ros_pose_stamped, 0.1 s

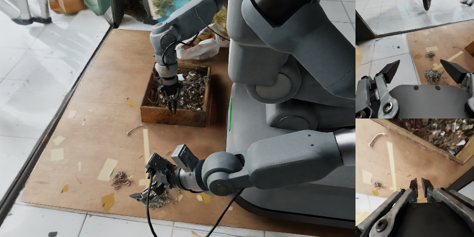R 253 -56 140, -14 24 -96, -90 -44 2, 12. L 295 331 225, 77 -22 -60, -27 -96 0, 101. Camera 106 851 1024, 10 -70 -71, -99 -14 0
right_pose: {position: {x: 0.2533, y: -0.0557, z: 0.1399}, orientation: {x: -0.841, y: 0.523, z: 0.123, w: 0.067}}
right_gripper: {position: 0.0121}
left_pose: {position: {x: 0.2949, y: 0.3307, z: 0.2252}, orientation: {x: 0.885, y: -0.123, z: 0.444, w: 0.063}}
left_gripper: {position: 0.1014}

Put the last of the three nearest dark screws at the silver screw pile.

right_pose: {position: {x: 0.2511, y: -0.1201, z: 0.1389}, orientation: {x: -0.809, y: 0.570, z: 0.135, w: 0.039}}
